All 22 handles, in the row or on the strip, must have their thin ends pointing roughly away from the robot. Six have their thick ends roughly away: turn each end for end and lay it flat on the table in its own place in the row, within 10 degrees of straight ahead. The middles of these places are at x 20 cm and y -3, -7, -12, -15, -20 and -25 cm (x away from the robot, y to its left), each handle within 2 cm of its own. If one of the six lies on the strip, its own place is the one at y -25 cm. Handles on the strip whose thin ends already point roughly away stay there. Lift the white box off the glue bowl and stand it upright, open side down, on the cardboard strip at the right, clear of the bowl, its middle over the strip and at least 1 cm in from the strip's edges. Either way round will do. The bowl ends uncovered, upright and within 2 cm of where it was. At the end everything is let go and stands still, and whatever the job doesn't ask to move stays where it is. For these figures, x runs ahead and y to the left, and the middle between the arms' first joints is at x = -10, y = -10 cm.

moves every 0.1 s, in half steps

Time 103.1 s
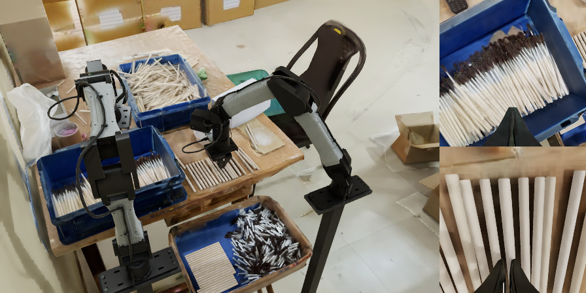C542 R501745491501600499591499541007 L427682464500591541600501498000

R500498500
R500496500
R502494499
R502492499
R503490501
R503488501
R503486501
R503484501
R503484501
R496468505503500505500
R489452506503500510500
R496444531507506512500
R503438553508512516500
R502440551508512516500
R502440546507510514500
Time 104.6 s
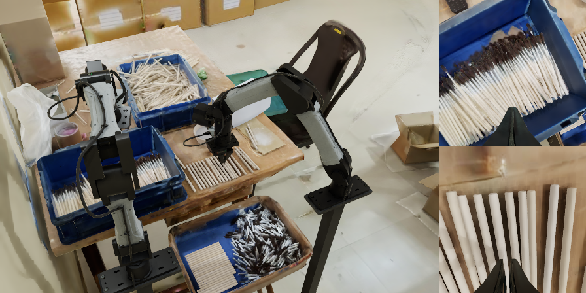C542 R502741495499600500593501537007 L427682464500591541600501498000

R499444532507506514500
R490456507506498511500
R485462490506494508500
R483468482506492506500
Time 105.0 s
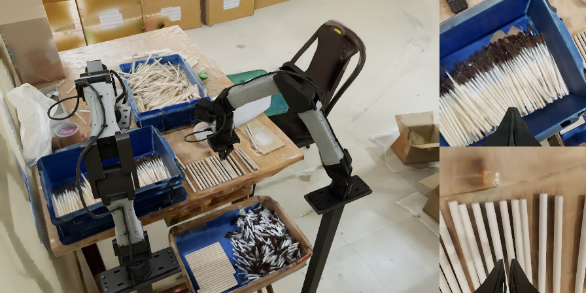C542 R501740495497600500593503537007 L427682464500591541600501498000

R482472478506490506500
R489478488505494504500
R495482498504498503500
R499488503
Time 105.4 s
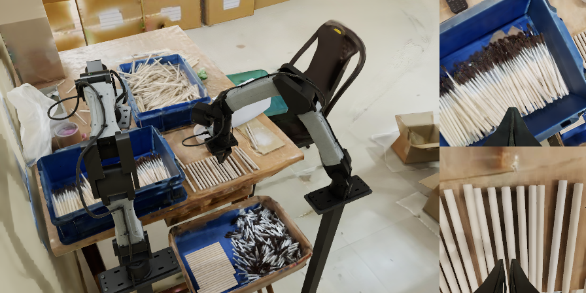C542 R500740492497600500592502540007 L427682464500591541600501498000

R500490504503500501500
R502494504
R504500503502500499500
R504502503
R504500503
R504500503
R504500503
R504500503
R504502503
R504500503
R504500503
R504500503
R504500503
R504500503
R504500503
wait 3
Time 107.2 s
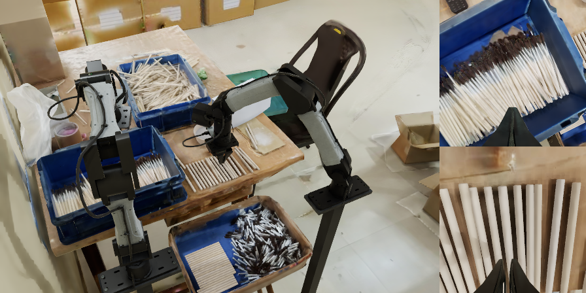C542 R501740492498600501592502540007 L427682464500591541600501498000

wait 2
R500500496499498498500
R502504490
R501506486497496495500
R502508483497496495500
R504512486497496495500
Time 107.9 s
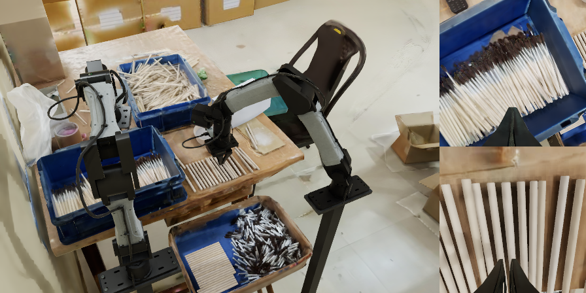C542 R500740491498600501591501541007 L427682464500591541600501498000

R506516490496498493500
R510522493495498491500
R511526492497498490500
R511526492497498490500
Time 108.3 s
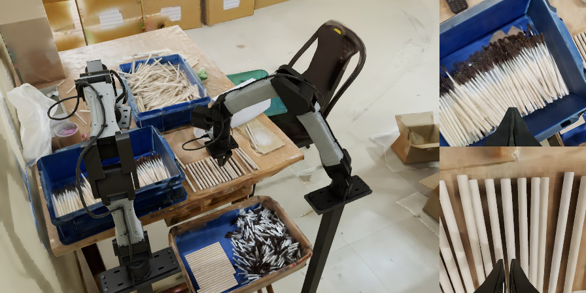C542 R501742491500600500591500541007 L427682464500591541600501498000

R511524492495500491500
R511526492495500491500
R511528492494500489500
R513528491494500489500
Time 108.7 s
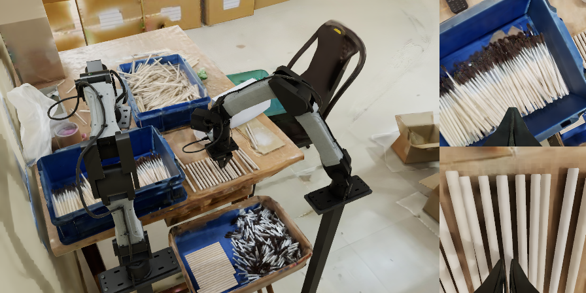C542 R502745490502600499591498542007 L427682464500591541600501498000

R514526493494500489500
R511524492495500491500
R511522492495500491500
R510520493496500493500
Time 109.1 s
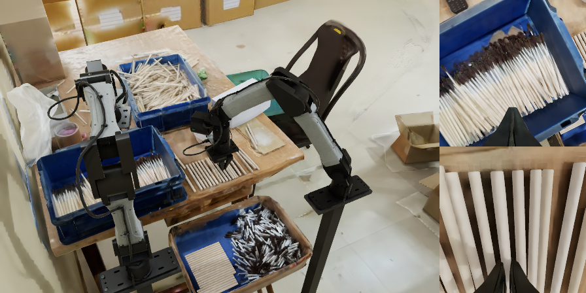C542 R502746490504600499591497542007 L427682464500591541600501498000

R500500500500500500500
hold
R500498500
R502496499
R502494499
R502492499
R502494499
R502494499500500500493
R502494499500500500493
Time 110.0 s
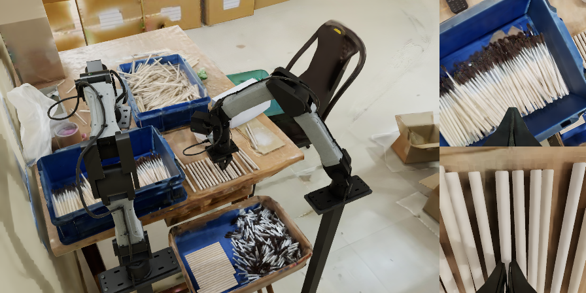C542 R502746490504600499591497542005 L427682464500591541600501498000

R502494499
R502494499
R502494499
R494468501503500505496
R487444505505500513496
R479418507508500520496
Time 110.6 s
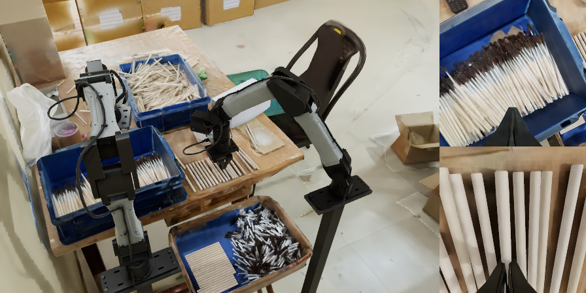C542 R502744490502600500591498542005 L427682464500591541600501498000

R473398510510500527496
R495418512508516519496
R517452511503532510496
R547480516498546501496
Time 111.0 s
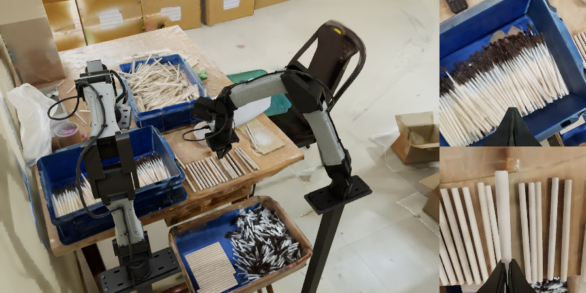C542 R501734491493600503593505536005 L427682464500591541600501498000

R565492520496552500496
R569486532498558501496
R564476536501558506496
R557474535502558508496
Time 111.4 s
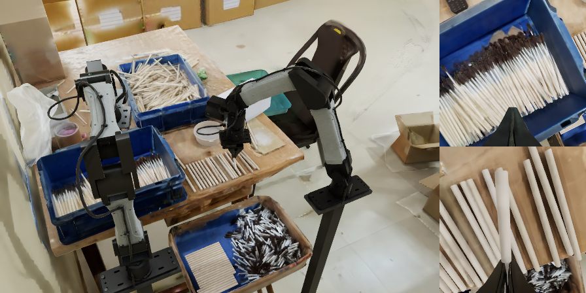C542 R513735494498600502600502510005 L427682464500591541600501498000

R558478533501558506496
R560480532501558506496
R562482533501558506496
R564482532501558506496
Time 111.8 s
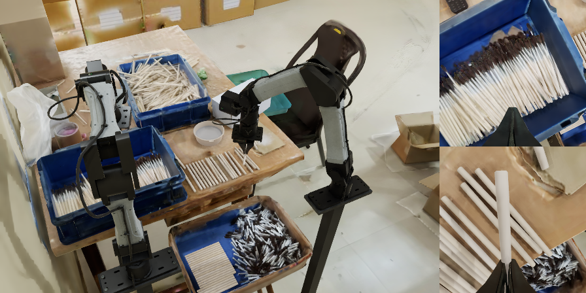C542 R524734498498600502598502481005 L427682464500591541600501498000

R562482533501558506496
R562484531501556506496
R563488530499556507496
R566494526499556507496
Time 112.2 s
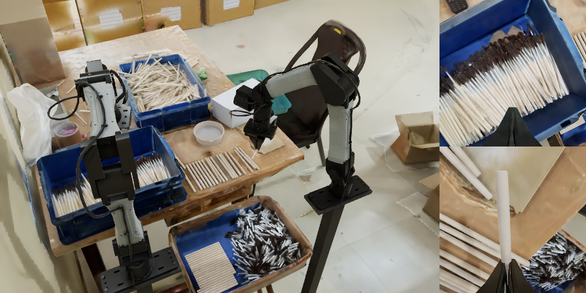C542 R535733503498600502589503455005 L427682464500591541600501498000

R564500523499556507496
R558512515499556507496
R550524510499554507496
R533528507499554507496
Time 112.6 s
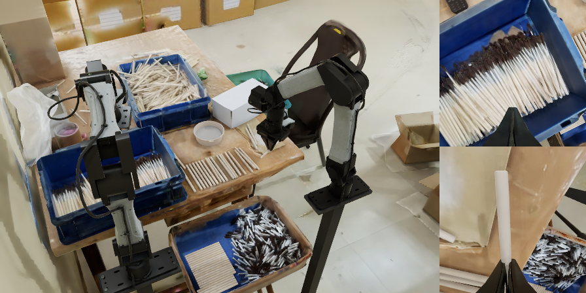C542 R546737505499600501573502432005 L427682464500591541600501498000

R519526506500556509496
R503516505503558510496
R499514503503558510496
R498514501499544507496
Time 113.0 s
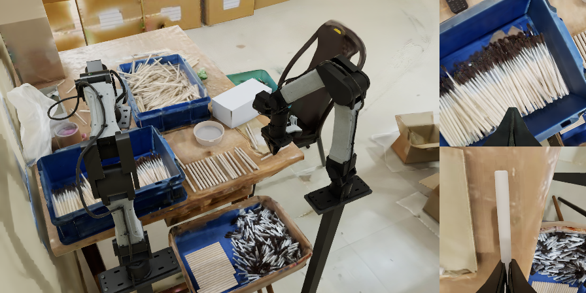C542 R549741504498600502554503416005 L427682464500591541600501498000

R502518499496528502496
R503518496493516499496
R505522493491510496496
R509524491490506494496
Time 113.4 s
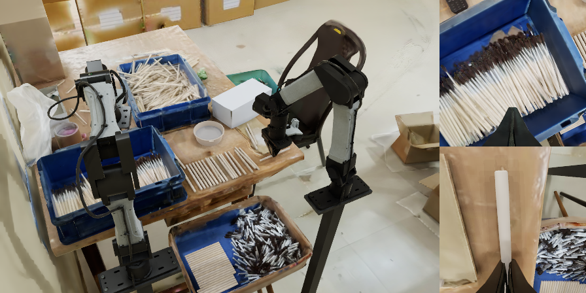C542 R549743504499600501547502412005 L427682464500591541600501498000

R507520492491504496496
R506514494492504497522
R504508495495504498522
R503506496496504500516
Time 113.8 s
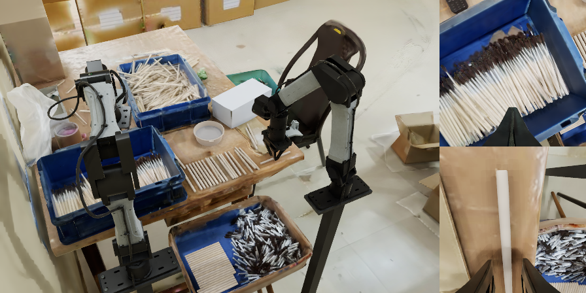C542 R549745504500600500547500412025 L427682464500591541600501498000

R503506496496504500500
R503506496496504500500
R504506495495504498500
R503494501499502503500
R500484509501502506500
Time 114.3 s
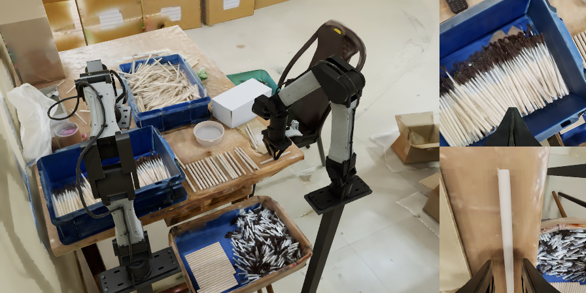C542 R549745504500600500546501411025 L427682464500591541600501498000

R497474515505502509500
R493464522508502511500
R491466518509456509500
R491476514508410503500
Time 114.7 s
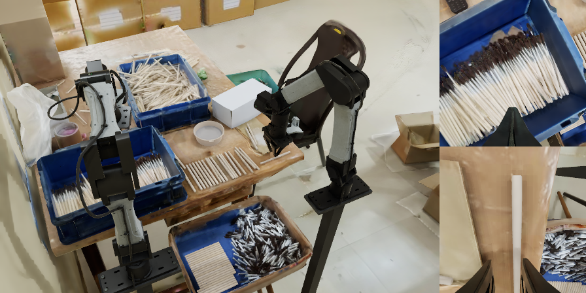C542 R549742506497600504553505415025 L427682464500591541600501498000

R493484508508372498500
R494488506506354494500
R496488505508344494500
R496488505508340494500
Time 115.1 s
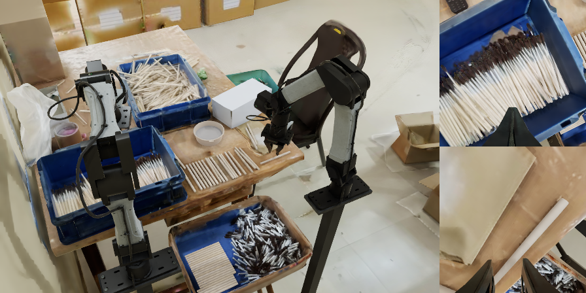C542 R549741506497600504594504466025 L427682464500591541600501498000

R496488505508336494500
R496488505508336494500
R496488505508334494500
R496488505508334494500
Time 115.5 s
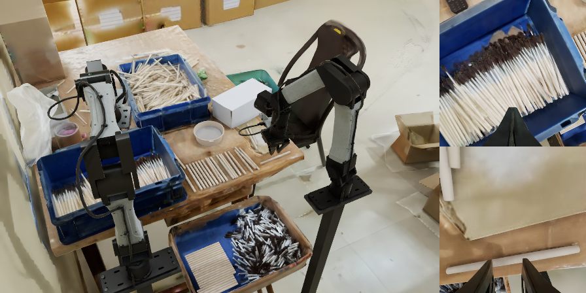C542 R549741505498600505591500542025 L427682464500591541600501498000

R496488505508334494500
R496488505508334494500
R496488505508336494500
R496488505508336494500
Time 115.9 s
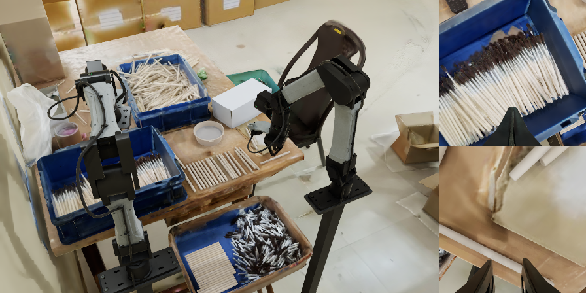C542 R550742505498600506534495594025 L427682464500591541600501498000

R496488505508336494500
R496488505508334494500
R496488505505380497500
R496488505504424498500
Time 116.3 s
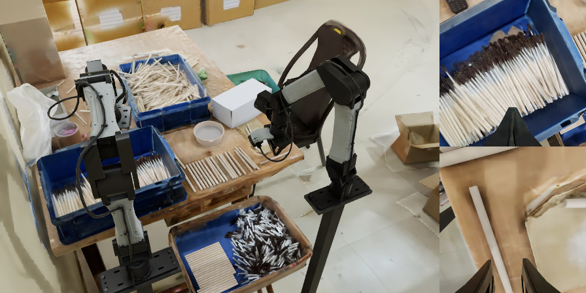C542 R551741506498600507467493594025 L427682464500591541600501498000

R496488505501460502500
R496488505502480504500
R495488503500490504500
R495488503500494504500
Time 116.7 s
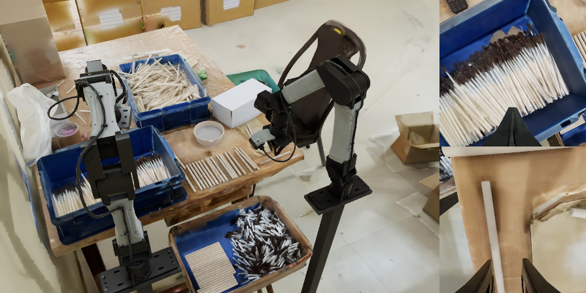C542 R551741506498600507456493589025 L427682464500591541600501498000

R495488503
R495488503
R495488503
R495488503
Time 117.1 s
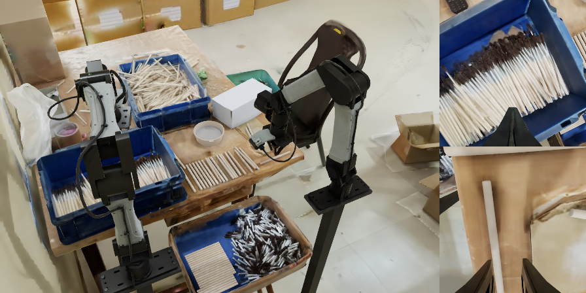C542 R551741506498600507455492589025 L427682464500591541600501498000

R495488503
R495492503
R494494501
R494496501
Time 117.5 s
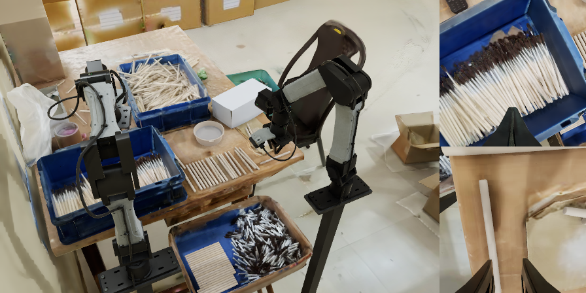C542 R551740507497600508454491589025 L427682464500591541600501498000

R495498498
R494498501
R494498501
R494498501
R496498500
R496498500
R496498500
R496498500
R496498500
R496498500
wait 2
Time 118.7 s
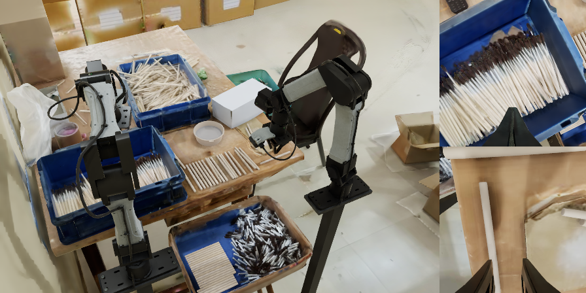C542 R550740507496600508454491589025 L427682464500591541600501498000

hold
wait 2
R503506496496502497500
R505510493495502496500
R509514491493504495500
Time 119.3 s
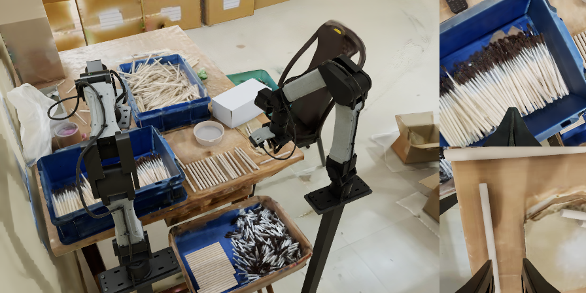C542 R550740507496600507454492589025 L427682464500591541600501498000

R511518490492504493500
R511522487491504491500
R511526487491504491500
R511528487491502491500
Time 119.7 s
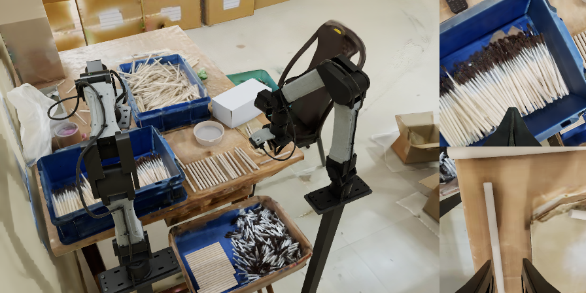C542 R551741506498600505455495589025 L427682464500591541600501498000

R512528489491502491500
R512528489491502491500
R511528487491502491500
R511528487491502491500
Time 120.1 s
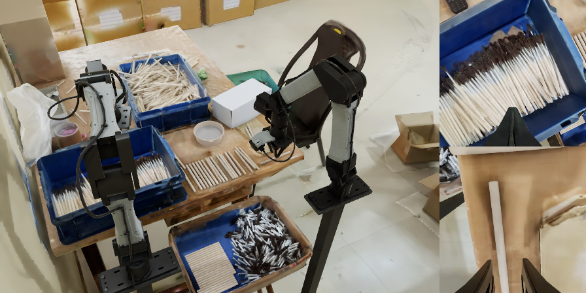C542 R552744505500600502455498589025 L427682464500591541600501498000

R511528487491502491500
R513528486491502491500
R513528486491502491500
R513528486491502491500
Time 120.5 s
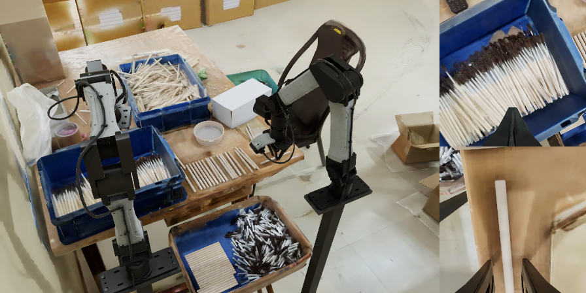C542 R552746504503600499455502589025 L427682464500591541600501498000

R513530486491502491500
R515528485491502491500
R500500500500500500500
hold
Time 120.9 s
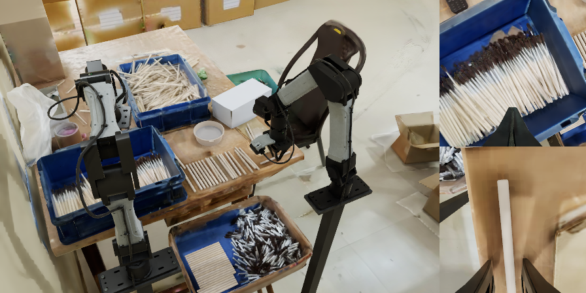C542 R553746503504600498455503589025 L427682464500591541600501498000

hold
hold
R500502500500500500474
R500502500500500500474
R500500500500500500491
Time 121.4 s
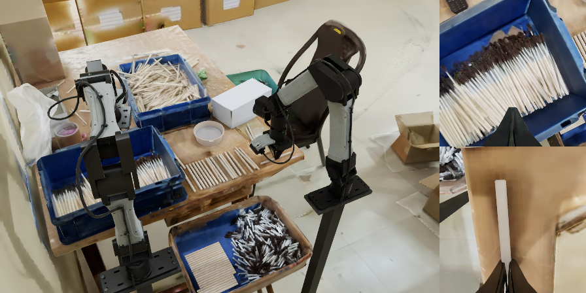C542 R553746503504600498455503589005 L427682464500591541600501498000

hold
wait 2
R493478508508500507496
R484456517515500512496
R477430526524500519496
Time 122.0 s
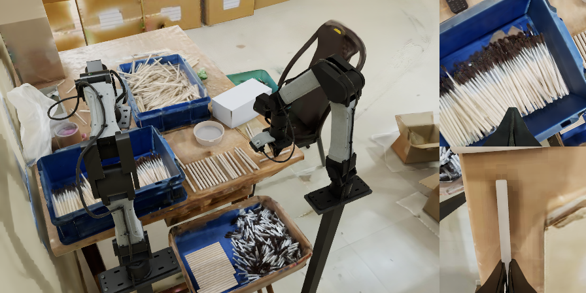C542 R551743505500600503455497589005 L427682464500591541600501498000

R476418528528500524496
R474444516516516514496
R473474501505532504496
R462502488493548499496
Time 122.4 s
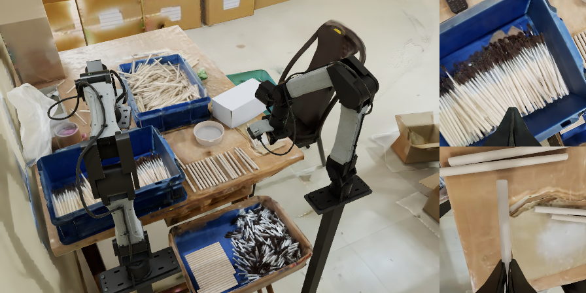C542 R546732508491599513463485591005 L427682464500591541600501498000

R452512478489554497496
R449516477488560495496
R449514480490564494496
R448512482493566495496
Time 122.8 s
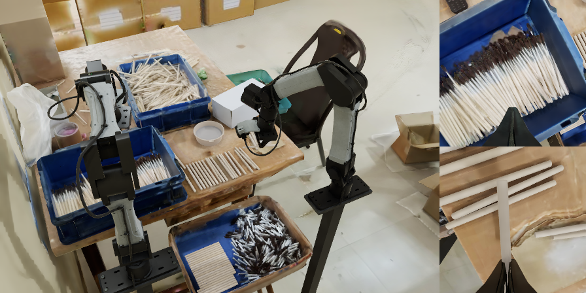C542 R536733504493599509486490598005 L427682464500591541600501498000

R449512481493566495496
R449514481491566496496
R450514483491566496496
R449516481491566496496
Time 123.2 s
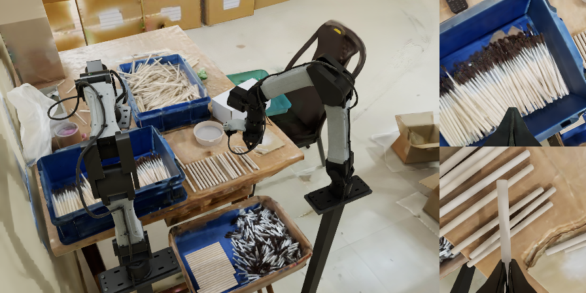C542 R526733501495600507515494599005 L427682464500591541600501498000

R449516480492564497496
R448516478492564497496
R446516479490564498496
R443516478491564500496
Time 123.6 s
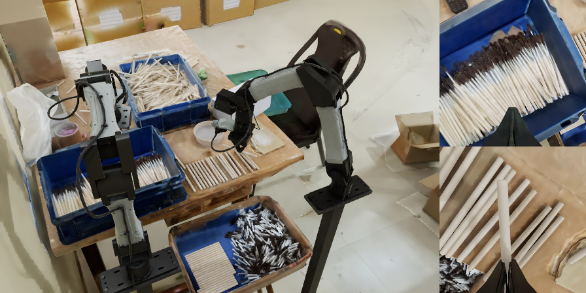C542 R516733499495600505542498591005 L427682464500591541600501498000

R443516478491564500496
R444516475493564499496
R443518478494564501496
R446520479494564501496
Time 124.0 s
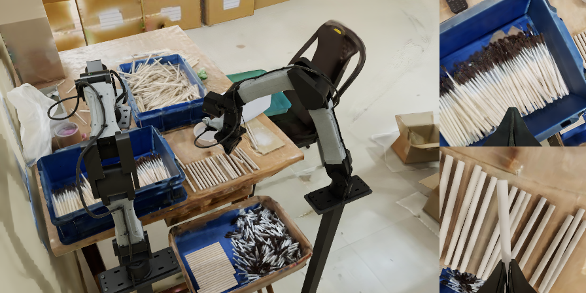C542 R506733495493600504566502575005 L427682464500591541600501498000

R450520479494564501496
R459520486494564501496
R467518488496564502496
R485530492496546497496
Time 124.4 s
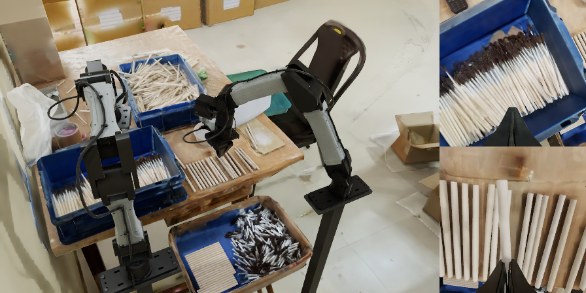C542 R499733493491600502584506554005 L427682464500591541600501498000

R495538496496530493496
R501544497497516490496
R502542499500508491496
R503538501500506491496
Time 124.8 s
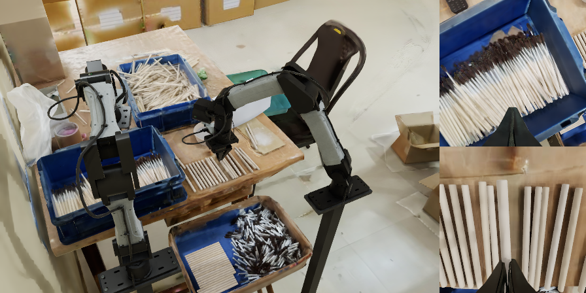C542 R499737492494600500589505546005 L427682464500591541600501498000

R503534501501502493496
R503538501500502491496
R504538500502502490496
R503532501503502492496
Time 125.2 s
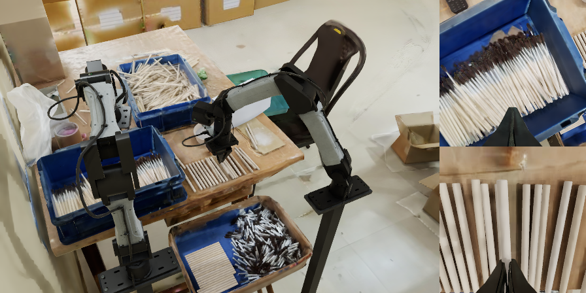C542 R500739491496600499589504545005 L427682464500591541600501498000

R501526502502500495496
R501520502
R501520502
R501520502
R499520503
R501520502
R499518503
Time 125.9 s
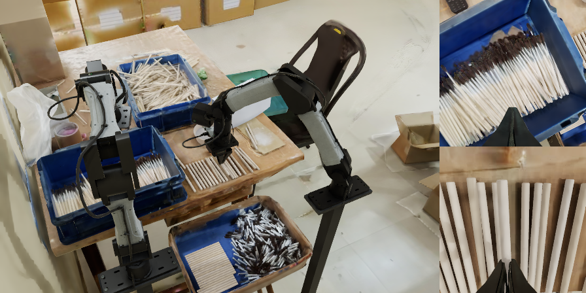C542 R500740491497600499589503545005 L427682464500591541600501498000

R499516503
R499514503
R499514503
R499514503
R499514503
R499514503
R499514503
R499510503
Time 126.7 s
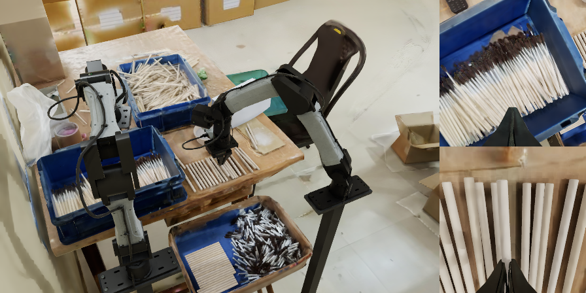C542 R500742491498600499589503545005 L427682464500591541600501498000

R499504503
hold
hold
hold
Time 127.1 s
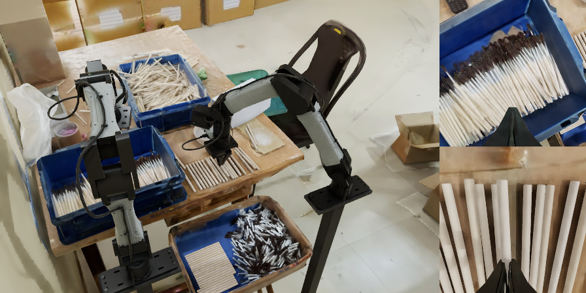C542 R500742491498600500589502545005 L427682464500591541600501498000

hold
R503506501499506498496
R504510498499510498496
R504514498498510496496
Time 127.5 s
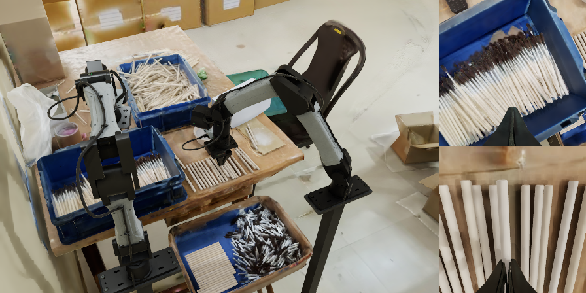C542 R500743492498600500590502544005 L427682464500591541600501498000

R505516497498506496496
R508518498497504495496
R508518498497502495496
R508518498497502495496
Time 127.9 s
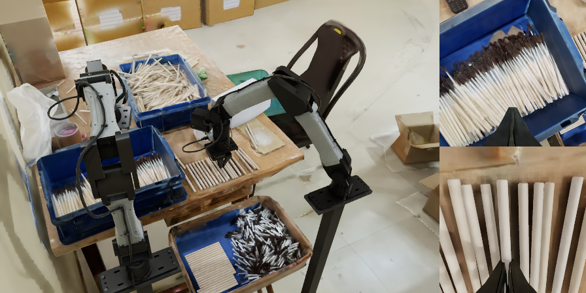C542 R501745491501600499591500542005 L427682464500591541600501498000

R508516498497502495496
R508516498
R508516498497502495496
R510520497496502493496
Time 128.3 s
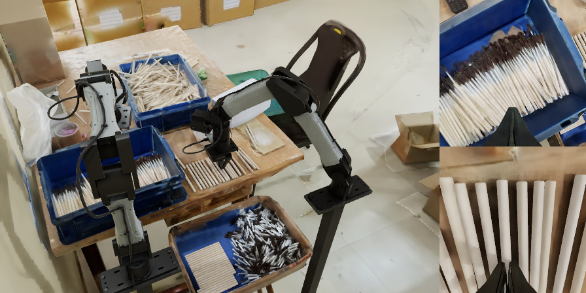C542 R501746491502600499591499542005 L427682464500591541600501498000

R500500500500500500496
hold
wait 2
R500500500500500500514
R500500500500500500505
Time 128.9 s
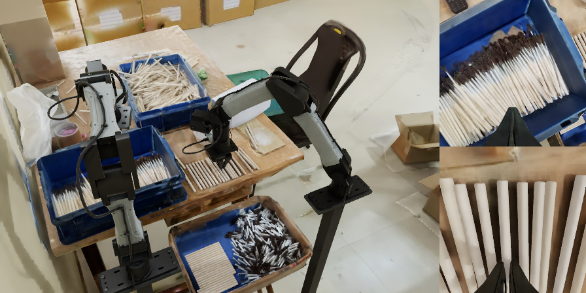C542 R501746491502600499591499542010 L427682464500591541600501498000

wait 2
R504500498
R504500498
R504500498
R504500498
R504500498
R496476502503500505500
R488452504504500512500
R483426507508500519500
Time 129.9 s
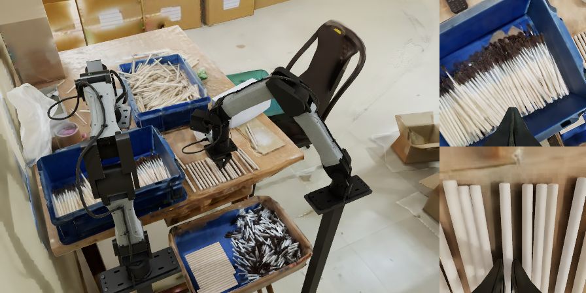C542 R500746491501600499591500542009 L427682464500591541600501498000

R476402510510500524500
R477414492508500523509
R482442471506500515509
R488474443501500506505
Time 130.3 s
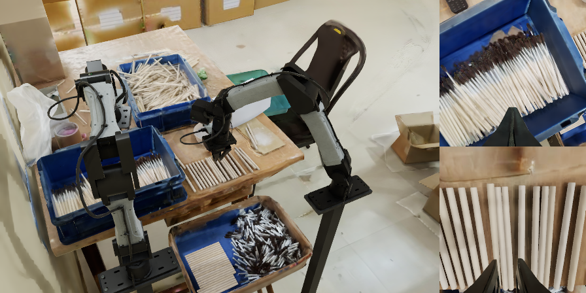C542 R497736489492600503590506543017 L427682464500591541600501498000

R493492431
R495490448
R494486463499504507500
R490480473500506509500
